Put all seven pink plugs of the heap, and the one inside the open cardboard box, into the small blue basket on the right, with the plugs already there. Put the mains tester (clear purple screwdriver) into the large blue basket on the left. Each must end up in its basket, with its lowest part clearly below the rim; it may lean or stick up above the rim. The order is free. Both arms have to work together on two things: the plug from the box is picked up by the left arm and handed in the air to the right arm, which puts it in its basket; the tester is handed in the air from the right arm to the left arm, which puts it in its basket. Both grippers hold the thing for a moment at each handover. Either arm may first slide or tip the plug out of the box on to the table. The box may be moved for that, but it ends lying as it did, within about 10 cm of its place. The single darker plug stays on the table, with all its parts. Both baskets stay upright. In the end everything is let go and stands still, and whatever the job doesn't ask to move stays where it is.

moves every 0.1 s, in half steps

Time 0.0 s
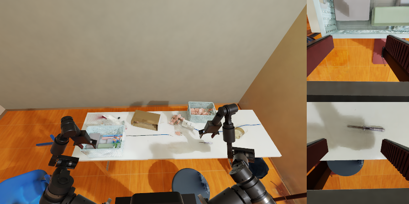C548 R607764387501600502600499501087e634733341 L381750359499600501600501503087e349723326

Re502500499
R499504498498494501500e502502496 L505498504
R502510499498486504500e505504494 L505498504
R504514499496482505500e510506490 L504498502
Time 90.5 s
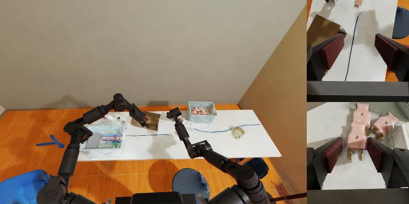C548 R556797457529583548586499449041e567725342 L489733402546588508521499402056e382678356

R500500500500500500492
R500500500500500500492
R500500500500500500495
R500500500500500500492
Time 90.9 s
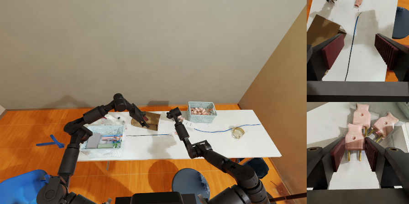C548 R556797457529583548586499449034e567725342 L489733402546588508521499402056e382678356

R500500500500500500495
R517474513501500502495e509500506
R559404536502502503506e529488529
R602328557504504505500e552472551
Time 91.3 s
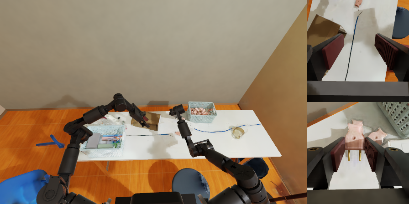C548 R564785461528583548586500449033e571723345 L489733402546588508521499402056e382678356

R616282559508500507500e565458564
R600288541509496508500e563458555
R567352520508496507500e545470537
R529436509505498504500e521488515
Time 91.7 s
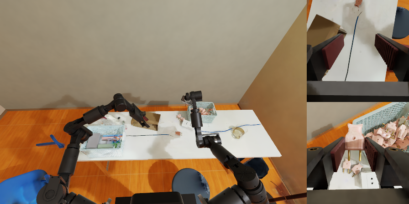C548 R580749468524582553587506452033e581716355 L489733402546588508521499402056e382678356

R507486502
hold
hold
hold
R558532504496502498500e530516500
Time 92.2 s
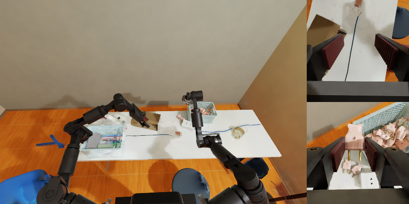C548 R582750468523582553588506452033e584717355 L489733402546588508521499402056e382678356

R690588514492504496500e596546499
R799612511493508490500e652564490
R707568501497508492500e604540490
R632532494499506496500e564520490
